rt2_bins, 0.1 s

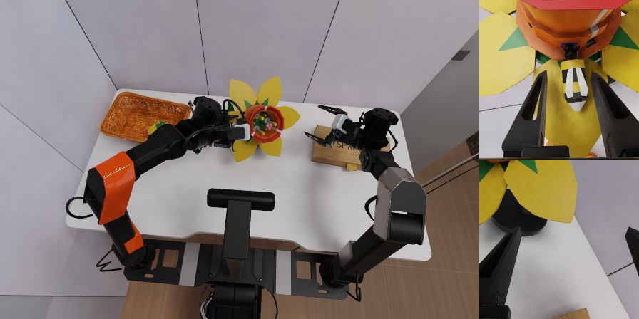R 400 -204 215, 52 83 -20, 81 -40 43, 88. L 354 35 231, 66 -49 -56, -70 -13 -70, 37. Camera -106 -4 889, 46 2 -89, 8 -100 1

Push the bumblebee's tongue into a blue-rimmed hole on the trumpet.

0 128 128 128 128 128 128 21 125 131 131 128 128 128 155
